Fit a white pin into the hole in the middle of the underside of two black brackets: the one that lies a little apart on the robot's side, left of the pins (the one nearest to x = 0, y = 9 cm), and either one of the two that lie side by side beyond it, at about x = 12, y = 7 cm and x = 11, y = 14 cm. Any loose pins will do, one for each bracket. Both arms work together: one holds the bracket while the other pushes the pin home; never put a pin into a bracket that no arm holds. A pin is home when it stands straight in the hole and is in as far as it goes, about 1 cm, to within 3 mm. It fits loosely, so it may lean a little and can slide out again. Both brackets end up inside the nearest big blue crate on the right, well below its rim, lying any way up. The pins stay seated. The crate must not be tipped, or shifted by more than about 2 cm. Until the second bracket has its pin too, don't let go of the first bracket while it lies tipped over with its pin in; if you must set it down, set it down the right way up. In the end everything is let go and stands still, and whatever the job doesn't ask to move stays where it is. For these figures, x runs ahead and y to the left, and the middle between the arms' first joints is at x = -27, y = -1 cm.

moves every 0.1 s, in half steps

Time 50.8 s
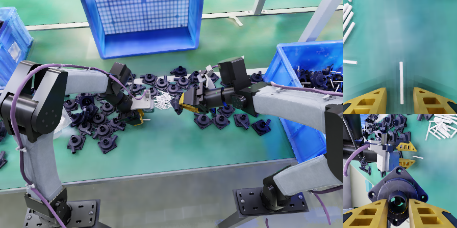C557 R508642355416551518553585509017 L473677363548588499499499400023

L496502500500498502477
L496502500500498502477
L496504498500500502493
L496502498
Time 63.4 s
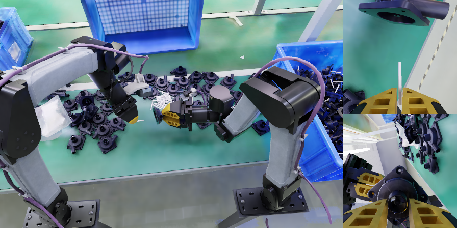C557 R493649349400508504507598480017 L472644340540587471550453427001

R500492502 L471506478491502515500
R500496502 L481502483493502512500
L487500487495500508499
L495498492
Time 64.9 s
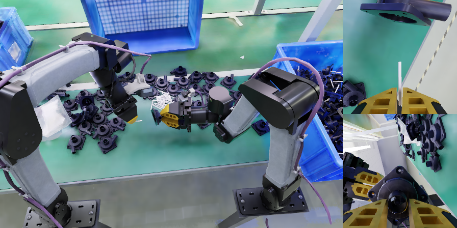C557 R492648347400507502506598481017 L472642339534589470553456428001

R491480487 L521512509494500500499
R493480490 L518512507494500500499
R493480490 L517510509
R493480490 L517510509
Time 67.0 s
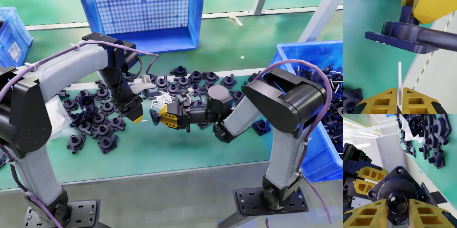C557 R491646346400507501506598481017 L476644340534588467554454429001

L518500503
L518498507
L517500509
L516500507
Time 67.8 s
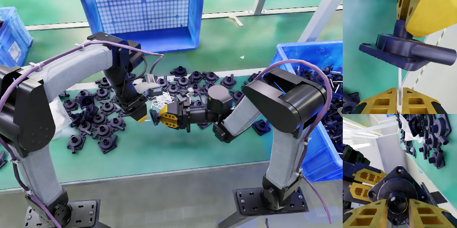C557 R491646346400507501506598481017 L478643340534588468554454430001

L506500504
L506500504
L506500504
L504500502
hold
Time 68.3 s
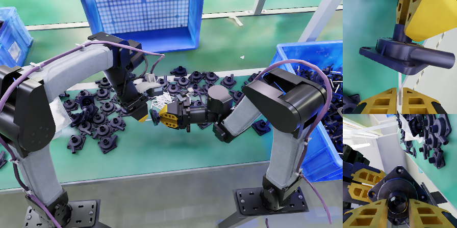C557 R491646346400506501506598481017 L479643341534589469554454429001

hold
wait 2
L502500504
L503500508500502498499
L505500510
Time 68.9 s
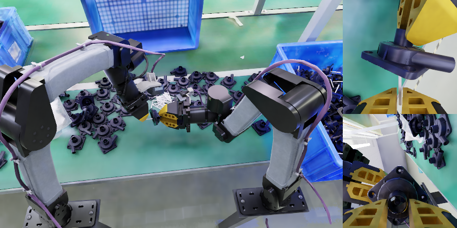C557 R491646346400506501506598481017 L480643342534589469554454429001

L505500510
L503500508504510496499
L503500508508520493500
L503498508502502498499
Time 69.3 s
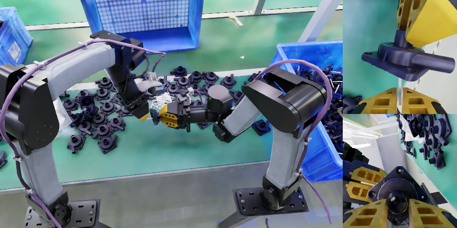C557 R491646346400506501506598481017 L480643342534589468552454428001

L504498506494480506499
L504496506500496500499
L504496506511522491500
L504496506504504496500
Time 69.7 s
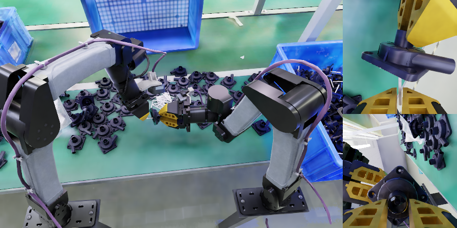C557 R491646346400506501506598481017 L480643342533589468553454429001

L504496506494478506500
L504494504500498498499
L504494504513528489500
L504494504504506494500
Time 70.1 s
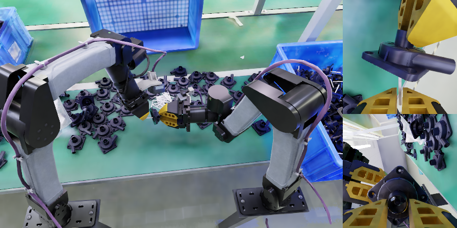C557 R491645347400506502506598482017 L480643343533589468553455428001

L504494504492476505500
L506494504498492500500
L506492504509520491500
L506494506509516491500
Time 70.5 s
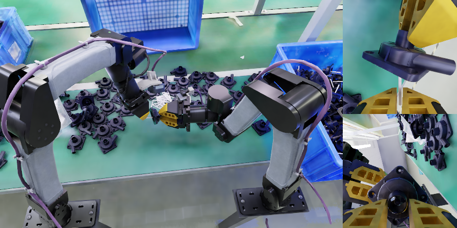C557 R491645347400506502506598482017 L480643343533589468555455430001

L506494506502504494500
L508492507
L508492507
L508492507
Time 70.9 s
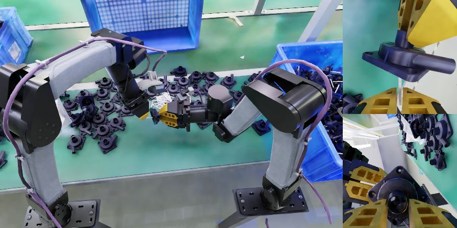C557 R491645347400506502506598482017 L480643343532589467554454429001

L508494507
L508494507
L506494506
L506494506
L506494506
L506494504
R500504498 L506494502
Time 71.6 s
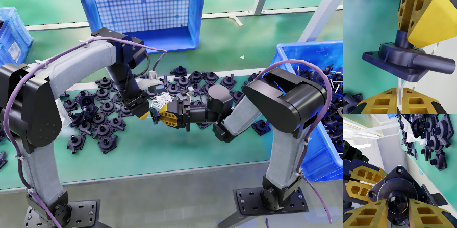C557 R491645347400506502505598482017 L480643343532589467554454429001

R500504498 L506496502
R500504498 L506496502
R500504498 L506496502
L506496502
R500504498 L506496502
L506496502
L504496502
L504496502
L504496502
L504496502496484504500
R500504498 L504496502489468509500
L500500500500494504500
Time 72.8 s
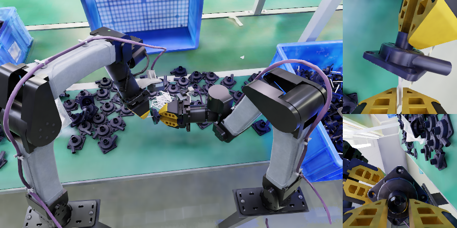C557 R491645346400506501505598482017 L480642343535588467559452435001

L500500502514528493500
L500500502506508500500
L500498502493478510500
L500498504500494504500
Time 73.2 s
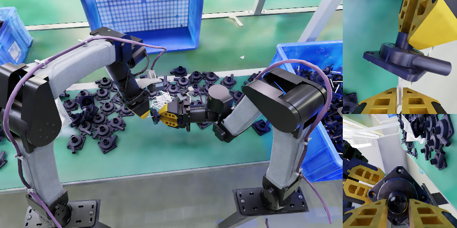C557 R491645346400506501505598482017 L480642343535588467559452435001

L500498504512522495500
L500500504510518497500
L500500504506506500500
L500498504
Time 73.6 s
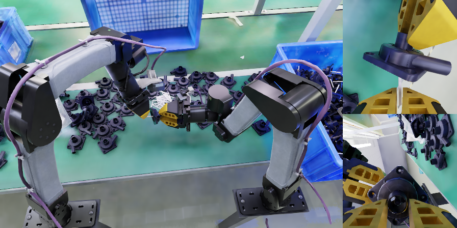C557 R491645346400506501505598482017 L480642343534588467557452433001

hold
L500498504
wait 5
R500504498
R500504498
R500504498
R500504498
R500504498
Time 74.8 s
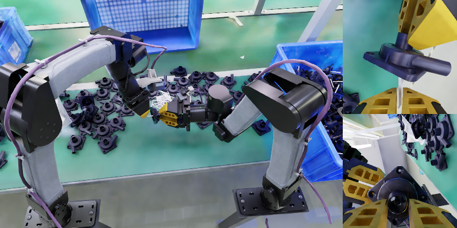C557 R491645347400505502505598482017 L480641343534588467557453433001

R500504498 L502504500507500490500
R500504498 L502508498511502479500
R500504498 L504512498518502467500
R500496498 L506508498523504457500
R498490500506500502490 L508504499523504453500
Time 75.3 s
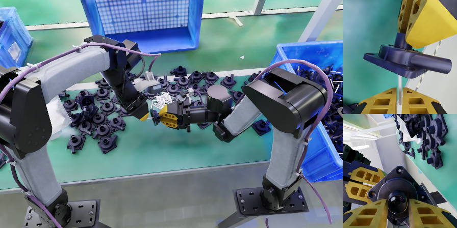C557 R491647346400508501508597479017 L480644343543586473552452430001

R498490500506500504490 L510504501523506453500
R498490502506502504490 L514506501523506451500
R498490502506502504490 L514506501525506452500
R498490502506502502490 L516504503521506461500
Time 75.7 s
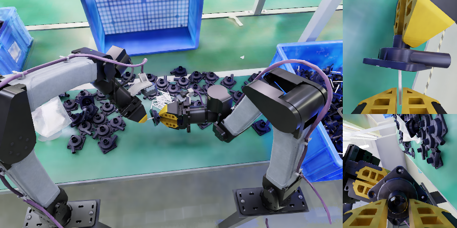C557 R491647346400508501508597479017 L480646343559578480543449426001

R498490502506502502490 L516500505516506473500
R498490502506500502490 L514498503511506481500
R498490500506500502490 L512498501509506485500
R498490498506500502490 L512498499507504484500
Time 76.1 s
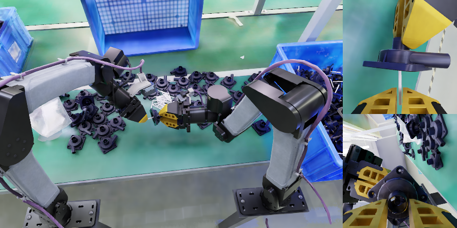C557 R491647347400508502507597479017 L481646343561577481541449424001

R498490498 L512498499507504484500
R498490498 L512498499507504484500
R498492498 L512498497507504484500
R498492498 L510498497507504486500
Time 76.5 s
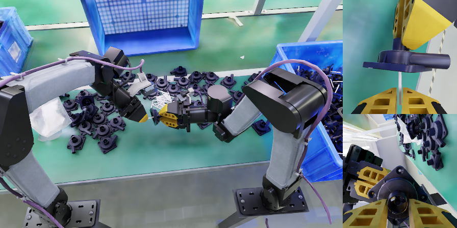C557 R491647347400508502507598479017 L481646343562577482540449424001

R498492498 L510498497505504486500
R498492498 L510498497505504486500
R498492498 L510498497505504486500
R498492496 L510498495505504486500
R498492498 L508498497505504488500
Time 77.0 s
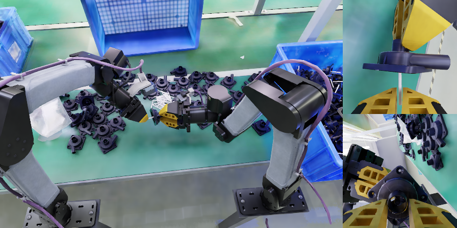C557 R491647347400508502507598479017 L481646344563576482539449423001

R498492498 L508498497505502490499
R498490498 L508498497505502490500
R498490498 L506496496505502490500
R498490498 L506496494505502490499
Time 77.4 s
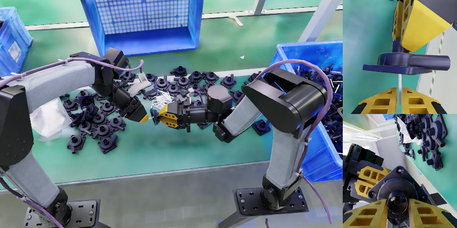C557 R491647347400508502507598479017 L482646344563575482539449423001

R498490498 L506496494505502492499
R498490498 L506496494505502492500
R498490498 L504496494503502492500
R498490498 L504496494502502494499
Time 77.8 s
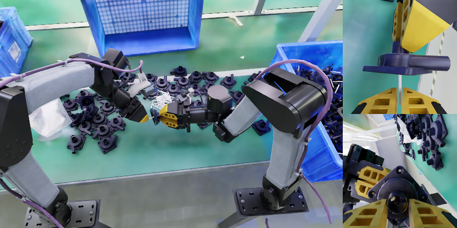C557 R491647347400508502507598479017 L482646344564575483538450423001

R498490498 L504496494502502494500
R498492498 L504496494502502494500
R498492498 L504496494500502494500
R498492498 L504496494
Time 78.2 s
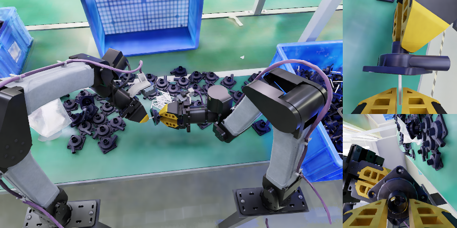C557 R491647347400508502507598479017 L482646344564575483538450422001

R498490498 L504496494
R498490498 L504496494500502496514
R498492498 L504496494500502496513
R498492498 L502498494498502496510
R504492506 L489510487494500506500
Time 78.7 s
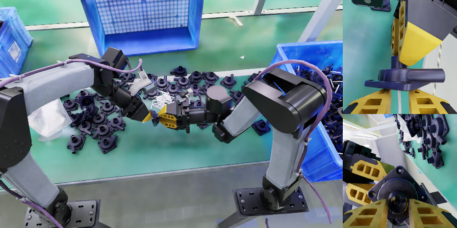C557 R490646346400508501507598480017 L484645345568572484534450420014

R504492506 L489510487494500506500
R504492506 L489510487493500508500
R504492506 L475504486493500508500
R504492506 L461498485493498508500
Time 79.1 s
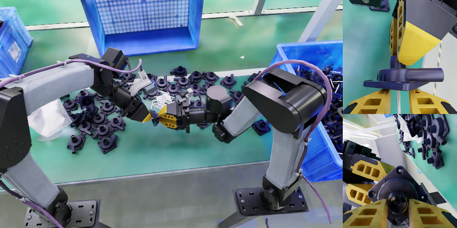C557 R490646346400507501507598481017 L484644344569571484533450420014

R504494506 L441488482493498508500
R502496506 L423484479493498510500
R502498506 L417492475489496513500
R502498506 L422498471485498515500
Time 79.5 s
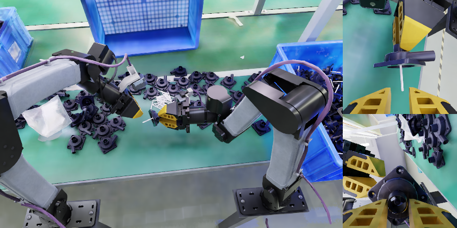C557 R490646345400507500507598481017 L477639345571569488532453418014

R502498504 L444508470483500515500
L460512471483500515500
L471512476485500513500
L475512480485498513500
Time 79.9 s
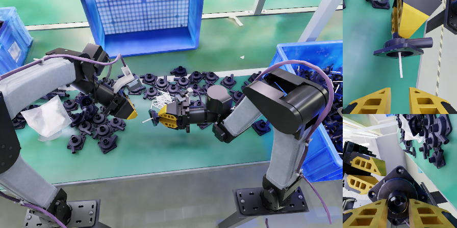C557 R490645345400507500507598482017 L474639343571569486530452418014

L475512482487496513500
L475512482487496515500
L477512484487496513500
L481512487489496513500
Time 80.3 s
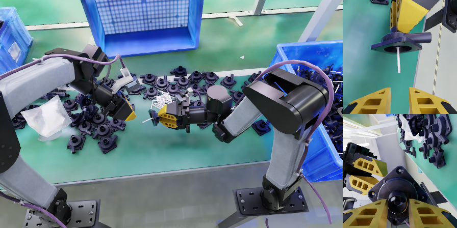C557 R490645345400507500507598482017 L472639342569570484532450420014

L485510491493498512500
L490508495495498508500
L494504500
hold
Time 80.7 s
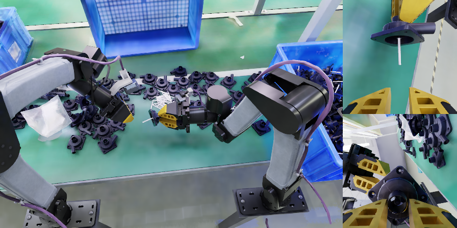C557 R490645345400507500507598482017 L471640341566573482535449421014

hold
hold
L502498502
L502498502
L502498502
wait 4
R519490515496506500490 L480490501506492504500
R540480529494512498490 L460480499511482511500
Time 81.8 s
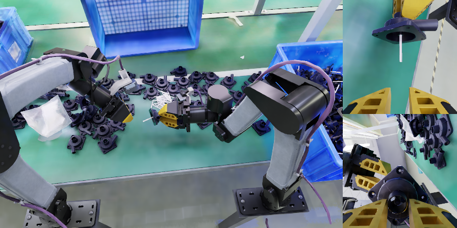C557 R492644347400506502506598483017 L469639341566573485537450422014

R575466547488522493490 L422464495519466523500
R599464556479528491490 L393456485522454533500
R617466556471534488490 L371458480523442542500
R625476550465536488490 L359464475519436547500
